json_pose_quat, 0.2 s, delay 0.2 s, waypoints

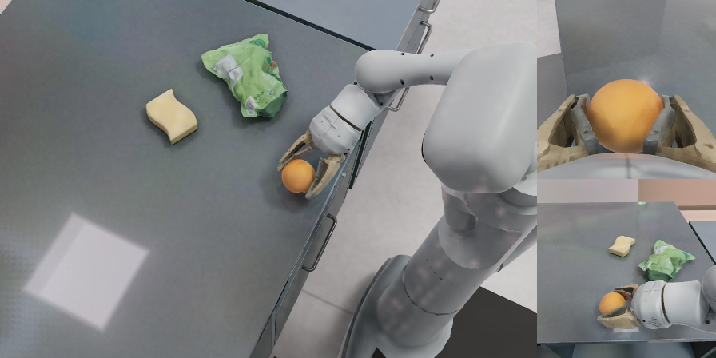R 354 22 376, 26 83 -50, 95 -31 -2, 63. Camera 163 523 1602, 18 -35 -92, -89 -46 0
{"arm": {"position": [0.354, 0.022, 0.376], "rotation": [0.299, -0.704, -0.504, -0.401], "gripper": 0.063}}

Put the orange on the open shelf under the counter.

{"arm": {"position": [0.356, 0.021, 0.405], "rotation": [0.292, -0.701, -0.510, -0.404], "gripper": 0.022}}
